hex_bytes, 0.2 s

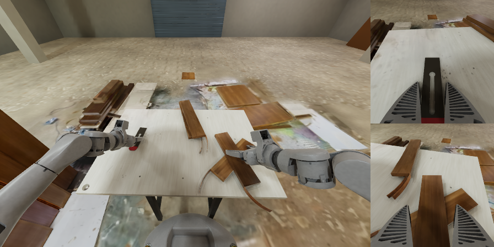R 254 540 410, -17 71 69, 97 0 24, 103. L -297 611 554, 9 71 70, 99 0 -13, 61. Base. Camera 629, 0 67 75, 100 1 0

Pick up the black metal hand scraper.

80080080080080080020B8078008028008087FD898800800800
